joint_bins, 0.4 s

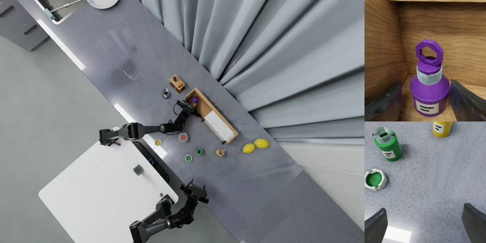R joints -22 59 -50 33 57 -49, 261 -298 140, 63 22 -74, 33 -95 0, 69. L joints -34 136 -105 -91 -47 69, 587 89 33, 92 26 -31, 27 -96 -1, 49. Camera 358 -55 1299, 6 7 -100, 75 -66 0

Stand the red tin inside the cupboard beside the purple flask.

128 128 128 128 128 128 171 109 96 177 139 114 101 117
